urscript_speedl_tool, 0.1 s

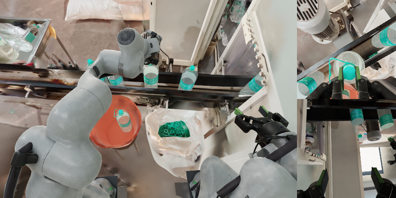R 368 579 245, -9 54 83, -100 -2 -9, 87. L 11 741 601, 27 88 40, 83 0 -56, 25. Camera 1115, 0 89 45, 100 0 0

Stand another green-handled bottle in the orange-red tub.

speedl(in_tool([0.000, 0.000, 0.000, 0.00, 0.00, 0.00]), a=5) # right
rq_move(1) # right
speedl(in_tool([0.005, 0.001, -0.003, 0.00, 0.00, 0.00]), a=5) # left
rq_move(255) # left
